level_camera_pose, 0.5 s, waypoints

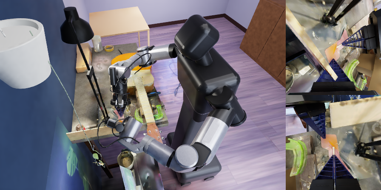R -134 857 622, 2 87 -50, -100 0 -4, 4. L -100 860 553, -20 74 64, 31 -57 76, 0. Camera 874, 0 73 68, 100 0 0
R466714405502587450400500496004 L475715388480574564531443576000

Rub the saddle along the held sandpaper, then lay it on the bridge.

R465714409502587450400500496000 L476716388480575563530443577000
